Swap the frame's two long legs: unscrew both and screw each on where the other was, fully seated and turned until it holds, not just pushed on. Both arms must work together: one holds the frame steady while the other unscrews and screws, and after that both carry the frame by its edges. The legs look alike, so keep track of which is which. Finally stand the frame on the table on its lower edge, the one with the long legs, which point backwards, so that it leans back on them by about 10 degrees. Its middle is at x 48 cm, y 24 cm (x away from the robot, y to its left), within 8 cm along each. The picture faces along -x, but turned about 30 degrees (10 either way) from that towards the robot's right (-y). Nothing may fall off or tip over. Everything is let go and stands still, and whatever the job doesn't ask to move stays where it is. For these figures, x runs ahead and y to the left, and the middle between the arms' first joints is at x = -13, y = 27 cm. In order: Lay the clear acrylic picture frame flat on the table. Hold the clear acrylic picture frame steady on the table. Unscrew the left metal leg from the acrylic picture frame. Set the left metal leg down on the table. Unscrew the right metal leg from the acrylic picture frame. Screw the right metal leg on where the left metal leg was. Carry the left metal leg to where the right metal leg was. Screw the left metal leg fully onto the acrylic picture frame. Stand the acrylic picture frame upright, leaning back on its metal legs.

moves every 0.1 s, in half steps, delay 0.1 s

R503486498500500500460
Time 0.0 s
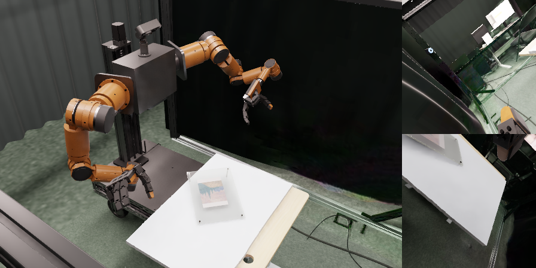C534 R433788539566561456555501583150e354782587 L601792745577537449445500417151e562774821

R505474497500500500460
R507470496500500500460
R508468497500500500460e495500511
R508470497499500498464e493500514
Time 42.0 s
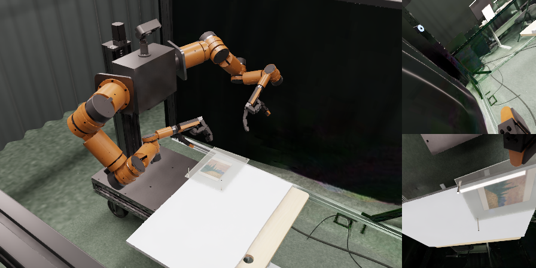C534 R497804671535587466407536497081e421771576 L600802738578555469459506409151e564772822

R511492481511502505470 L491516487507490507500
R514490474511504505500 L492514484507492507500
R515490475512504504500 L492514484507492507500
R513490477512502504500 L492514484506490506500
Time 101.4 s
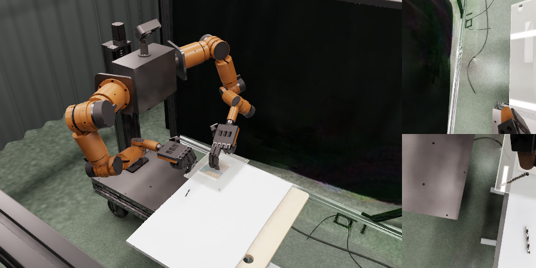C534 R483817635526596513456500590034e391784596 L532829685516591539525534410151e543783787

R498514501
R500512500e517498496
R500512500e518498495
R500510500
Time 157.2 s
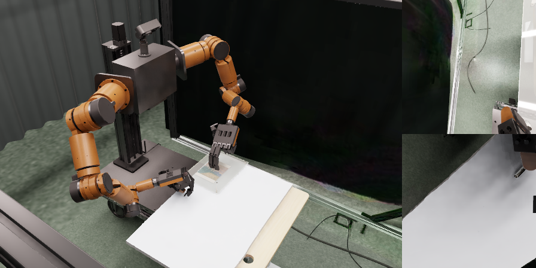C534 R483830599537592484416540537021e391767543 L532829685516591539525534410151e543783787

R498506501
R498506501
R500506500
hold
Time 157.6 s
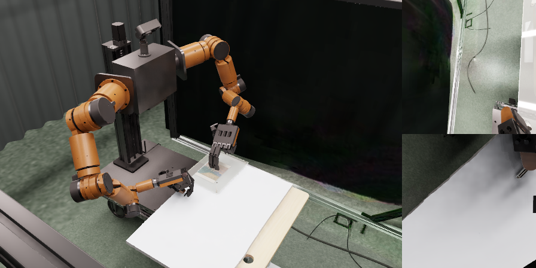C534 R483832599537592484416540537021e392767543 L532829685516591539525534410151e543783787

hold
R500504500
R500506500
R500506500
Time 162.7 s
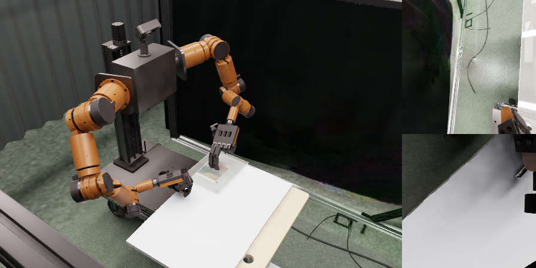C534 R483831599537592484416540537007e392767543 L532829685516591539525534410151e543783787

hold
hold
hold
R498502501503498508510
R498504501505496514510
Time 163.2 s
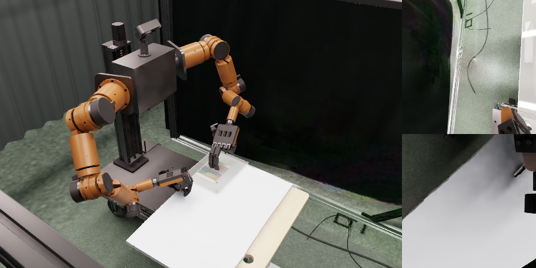C534 R483831599536592485416539537011e392767542 L532829685516591539525534410151e543783787

R499502498505496514500
R500502500504498509500
R500502500503498508500
R498502501505498511500
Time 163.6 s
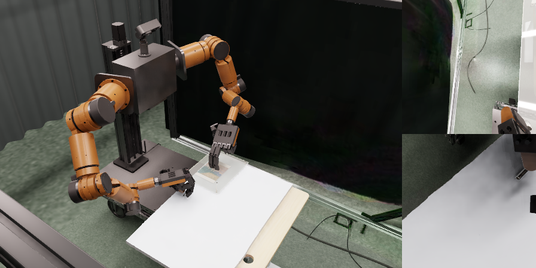C534 R482832600526596489411529536017e392763538 L532829685516591539525534410151e543783787

R499502498506498513500
R500502500505496511500
R500502500
R499502498
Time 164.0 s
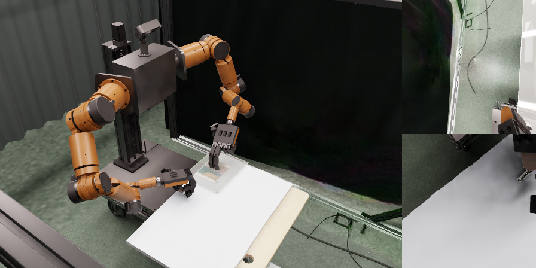C534 R482832600520598493409521535017e392760536 L532829685516591539525534410151e543783787

R500504500
R500506500
R500506500
hold
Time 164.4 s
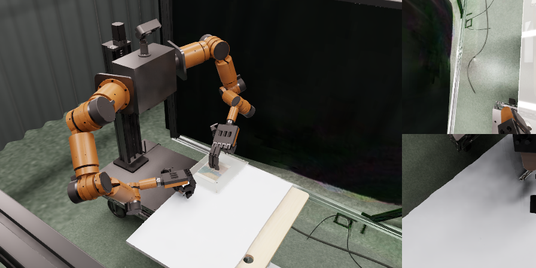C534 R482833600520598493409521535017e392760536 L532829685516591539525534410151e543783787

hold
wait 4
R500504500
R500504500
R500504500
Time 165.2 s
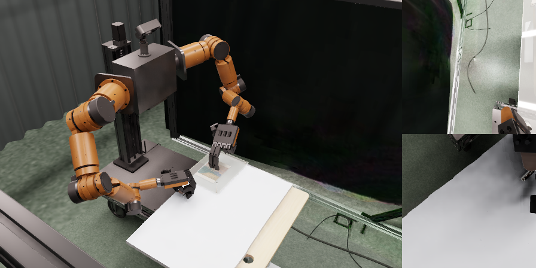C534 R482834600520598493409521535017e392761536 L532829685516591539525534410151e543783787

R500504500
hold
R500502500
R500504500
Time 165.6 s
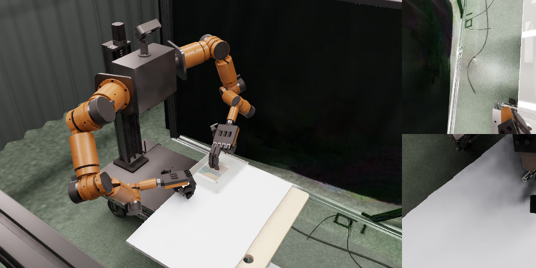C534 R482835600520598493409521535017e393761537 L532829685516591539525534410151e543783787

R500504500
R500504500
R500504500
R500504500
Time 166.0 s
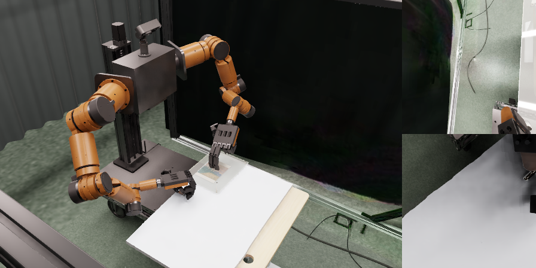C534 R482835600520598493409521535017e393761537 L532829685516591539525534410151e543783787

R500500500
R500500500
hold
hold
R500500500500500500494
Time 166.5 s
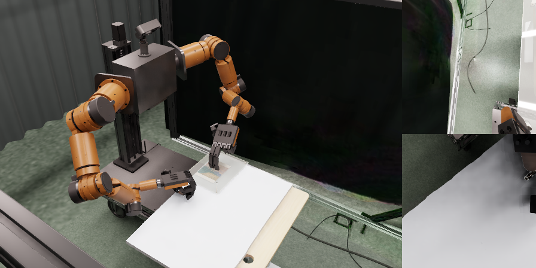C534 R482835600520598493409521535017e393761537 L532829685516591539525534410151e543783787

R500502500500500500494
hold
hold
R500502500
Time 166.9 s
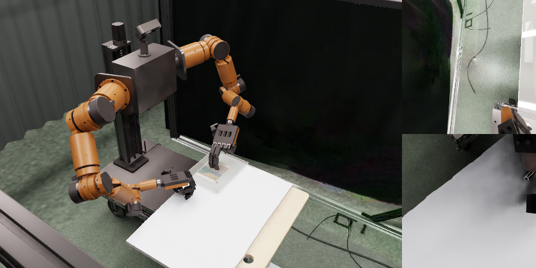C534 R482836600520598493409521535010e393762537 L532829685516591539525534410151e543783787

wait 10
R500502500500500500491
R500502500500500500491
hold
hold
hold
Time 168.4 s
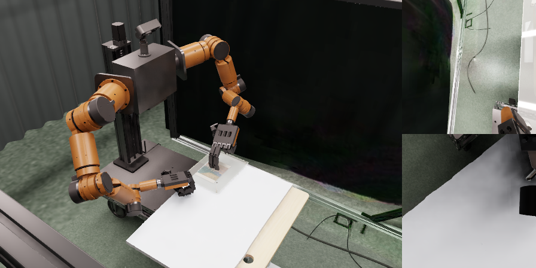C534 R482836600520598493409521535000e393762537 L532829685516591539525534410151e543783787

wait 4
R500490500
R500482500
R503484508501496504515
R506486515501490509515
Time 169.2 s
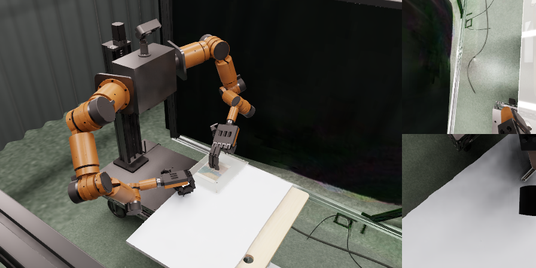C534 R482834600519598493408520534003e393761536 L532829685516591539525534410151e543783787

R506490513502494503520
R506496508500500500510
R503500508
R503498508
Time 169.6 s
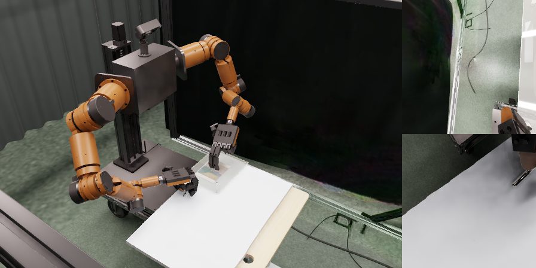C534 R483833603516599494407517531027e394759535 L532829685516591539525534410151e543783787

R502498506
R501498504
R501502502
R500504500
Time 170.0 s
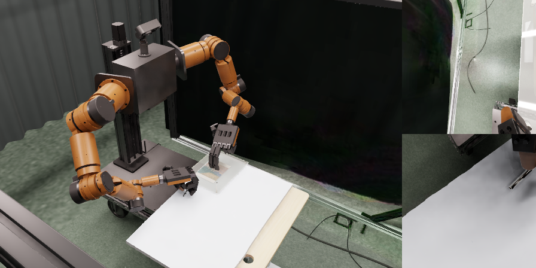C534 R483832604516599494407517531027e394759535 L532829685516591539525534410151e543783787

R500504500
R500504500
R500504500
R500506500
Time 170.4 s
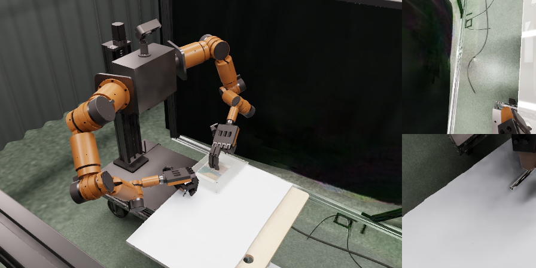C534 R483833604516599494407517531027e395760536 L532829685516591539525534410151e543783787

R500506500
R500504500
R500504500
hold
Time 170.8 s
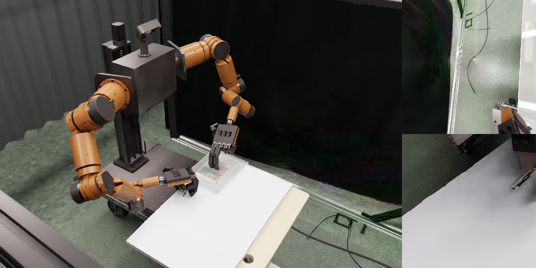C534 R483834604516599494407517531027e395760536 L532829685516591539525534410151e543783787

R500504500
R500506500
hold
R500502500500500500489
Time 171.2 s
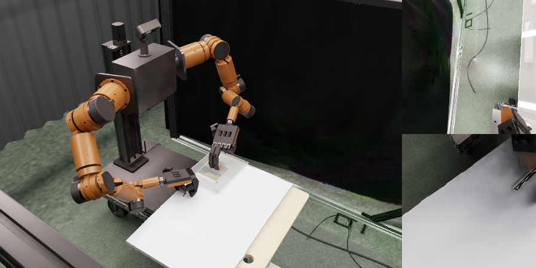C534 R483835604516599494407517531027e395760537 L532829685516591539525534410151e543783787

R500500500500500500489
hold
hold
hold
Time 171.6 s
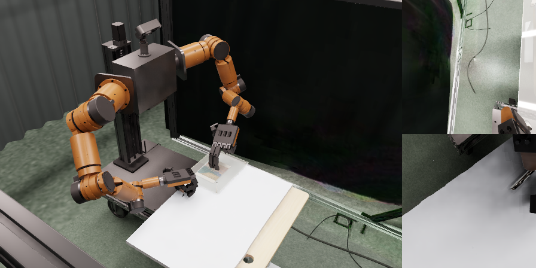C534 R483835604516599494407517531016e395761537 L532829685516591539525534410151e543783787

R500500500500500500495
R500500500500500500495
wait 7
R500502500
hold
R499502503500488500500
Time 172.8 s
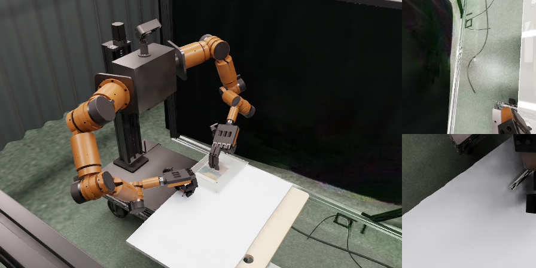C534 R483835604516599495407517531010e395760537 L532829685516591539525534410151e543783787

R499502506500476500500
R502500499499484498500
R503500498499484498500
R501502502500476500500
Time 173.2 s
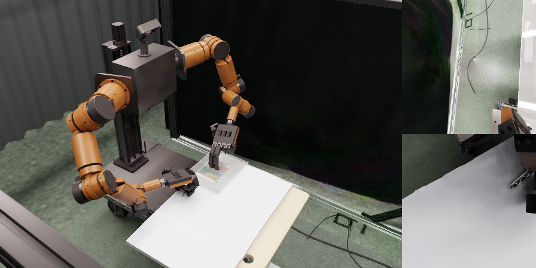C534 R483835605517599498403517519010e398757534 L532829685516591539525534410151e543783787

R502500499497484499500
R502500499497484499500
R499502503500474500500
R503500498499484498500
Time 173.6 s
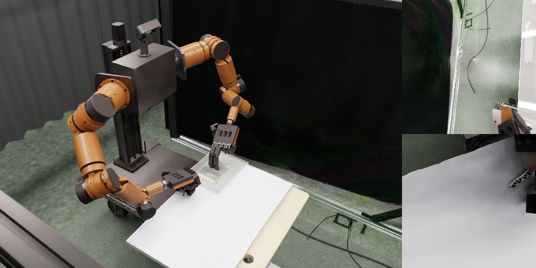C534 R483836606517599500401517503010e403752533 L532829685516591539525534410151e543783787

R502500499497484499500
R498502504500474500500
R502500499499484498500
R503500498
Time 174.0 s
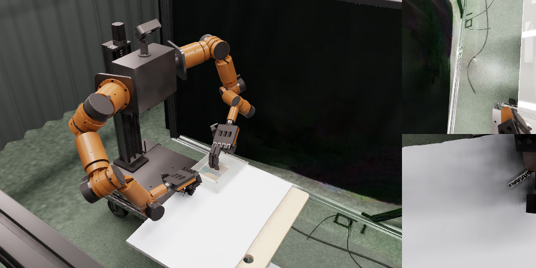C534 R483836606517599503402517488010e408749532 L532829685516591539525534410151e543783787

hold
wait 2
R498500501500488500500
R498500504500476500500
R501500502499474498500
